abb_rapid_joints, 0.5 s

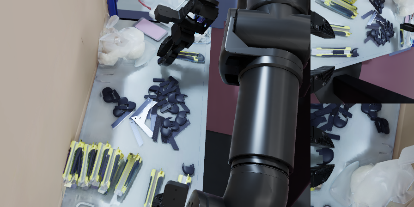R joints -10 -63 67 -117 -68 16 -40, 271 -200 54, 48 16 -87, 32 -95 0, 35. L joints 0 84 -67 -85 13 -44 -24, 113 319 113, -3 -73 -68, -100 4 -1, 60. Camera 80 704 1107, 13 -56 -82, -97 -23 0
T_ROB_R: MoveAbsJ [-9.5,-62.7,66.9,-117.3,-68.4,16.4,-39.9], vmax, fine, tool0;
T_ROB_R: g_MoveTo 34.5;
T_ROB_L: MoveAbsJ [0.0,84.3,-67.5,-85.0,13.0,-44.4,-24.2], vmax, fine, tool0;
T_ROB_L: g_MoveTo 60.2;

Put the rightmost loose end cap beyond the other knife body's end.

T_ROB_R: MoveAbsJ [-16.6,-55.6,71.2,-121.5,-61.9,32.0,-37.3], vmax, fine, tool0;
T_ROB_R: g_MoveTo 19.8;
